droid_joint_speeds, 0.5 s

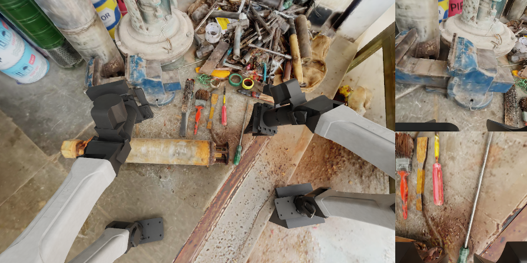R joints 17 86 58 -38 -12 35, 277 -158 89, 31 31 -90, -20 -90 -38, 36. L joints -13 79 49 4 -12 -12, 404 238 168, 90 0 -43, 5 -99 10, 74. Camera 98 70 663, 35 -5 -94, -14 -99 0

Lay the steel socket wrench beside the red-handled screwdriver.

[-0.16, 0.17, 0.26, 0.03, 0.04, -0.57, 0.51, 0.00, 0.00, 0.00, 0.00, 0.00, 0.00, 0.00]
